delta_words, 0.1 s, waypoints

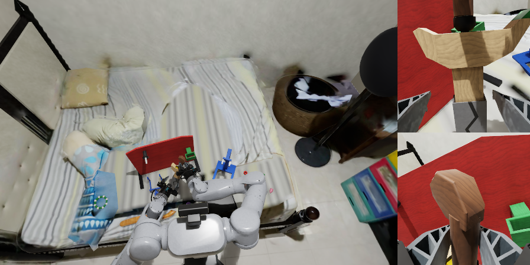R -138 1187 548, -46 26 85, 85 40 34, 23. L -199 1281 467, 29 41 86, 87 26 -41, 67. Camera 1524, -2 84 55, 100 2 0

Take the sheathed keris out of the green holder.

R left 1 up 2 tipaway 0 close 23 L right 0 tipaway 0 open 1
